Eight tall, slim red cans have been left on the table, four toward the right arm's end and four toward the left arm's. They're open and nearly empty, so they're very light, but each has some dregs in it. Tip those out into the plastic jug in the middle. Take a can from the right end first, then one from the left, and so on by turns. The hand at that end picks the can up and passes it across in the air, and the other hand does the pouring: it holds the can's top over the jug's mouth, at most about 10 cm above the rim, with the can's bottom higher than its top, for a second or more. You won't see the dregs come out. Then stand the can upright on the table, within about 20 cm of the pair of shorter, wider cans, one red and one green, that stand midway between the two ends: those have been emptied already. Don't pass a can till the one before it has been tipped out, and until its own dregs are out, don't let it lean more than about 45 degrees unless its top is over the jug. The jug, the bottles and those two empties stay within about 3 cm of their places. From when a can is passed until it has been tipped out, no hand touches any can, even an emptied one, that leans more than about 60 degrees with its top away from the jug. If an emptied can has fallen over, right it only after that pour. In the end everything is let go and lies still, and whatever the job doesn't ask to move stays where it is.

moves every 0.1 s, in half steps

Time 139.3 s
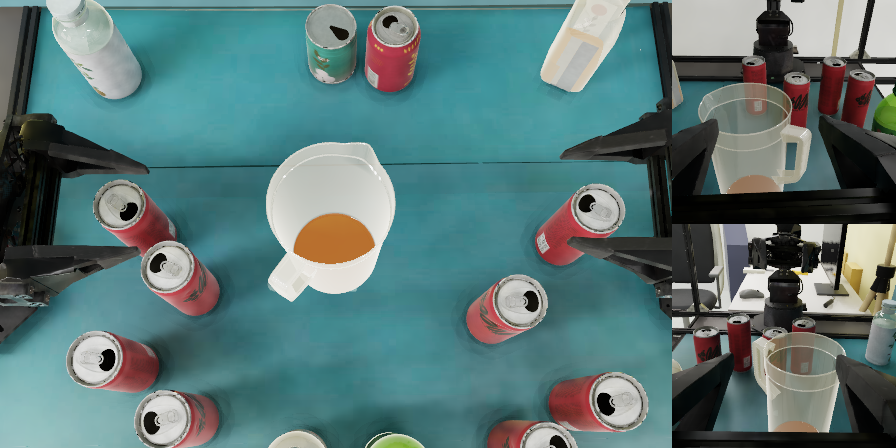C573 R543626292400498503503497600065 L457628291600502499499502400065

R508506503499502490500
R518510505499502480500
R527512508498504472500
R533506510496506468500
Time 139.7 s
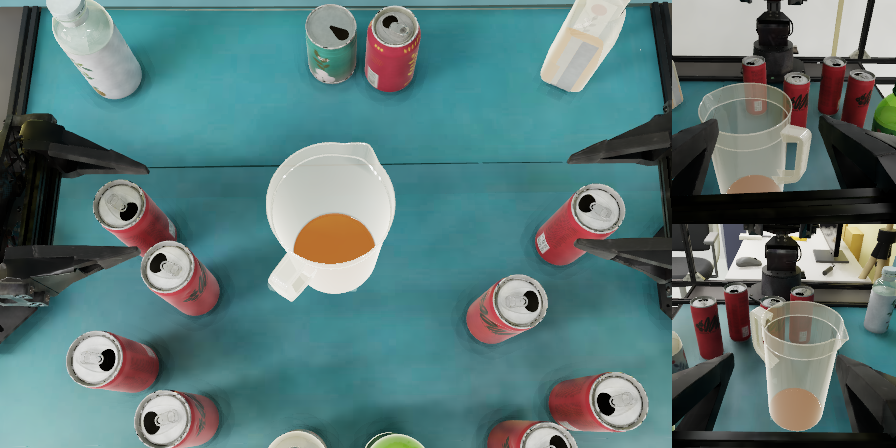C573 R547631293401513504504498600065 L457628291600502499499502400065

R537510513497506464500
R539512513497506462500
R541516513497508462500
R541518513495508462500
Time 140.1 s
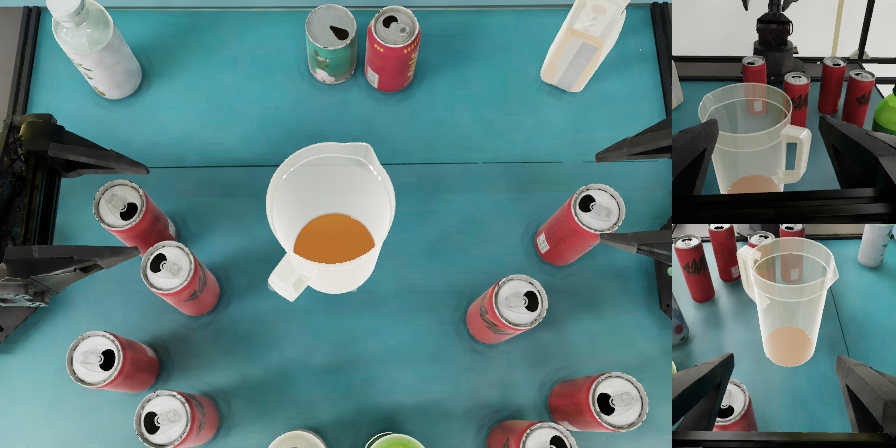C573 R555636295408538508508499600065 L457628291600502499499502400065

R541522511495508462500 L525504484500506504500
R541526513495510462500 L550510468501512508500
R527512508498506478500 L544504471502510506500
R525512508497506480500 L549498465502512506500
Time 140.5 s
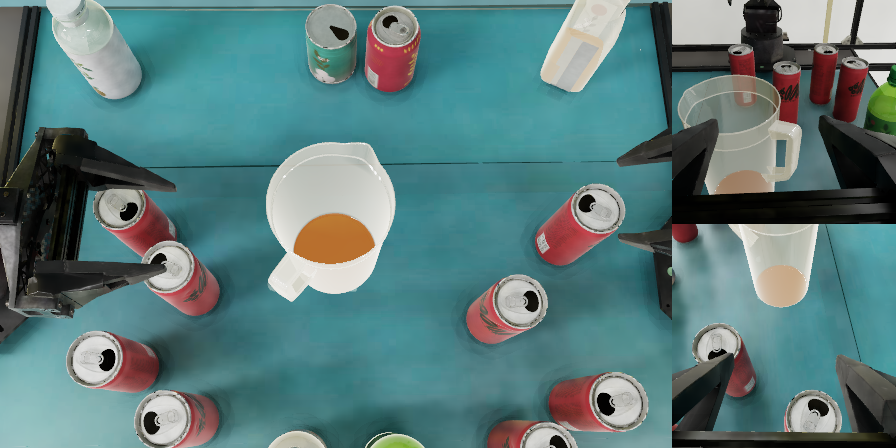C573 R562642296418557511513500599065 L463631287600507494494502400065

R527520510498506478500 L559496460502512506500
R525520510498506478500 L561496458502512506500
R529528510498508478500 L563496456502512506500
R529536508496508476500 L563494456502512506500
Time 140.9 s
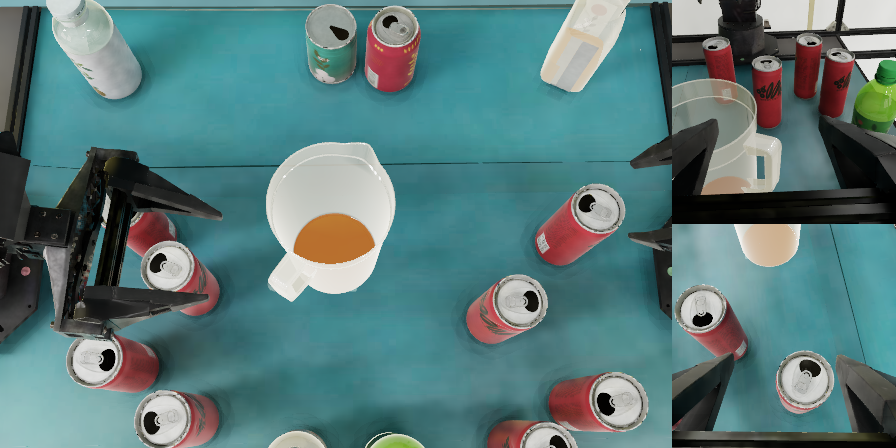C573 R567647298428568513517500599065 L473633281598514488488503401065

R529540508496508476500 L561494458502512504500
R527542508495508480500 L551492464500510502500
R524542506497506482500 L540488471500506500500
R518538505497504486500 L534486474500506500500
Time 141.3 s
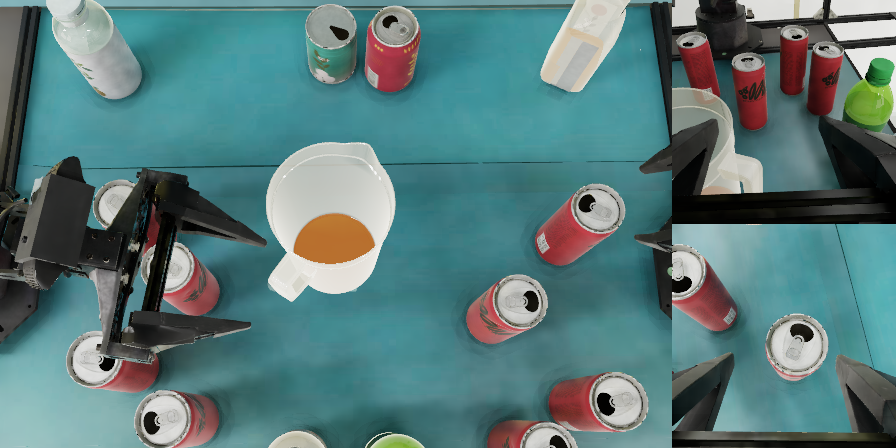C573 R572654299437576514521500598065 L481635276597519484483503401065

R514532503499504488500 L528484478
R512526505499504490500 L523482484500504498500
R510522501499500492500 L517484485
R508518501499500492500 L515484485500504498500
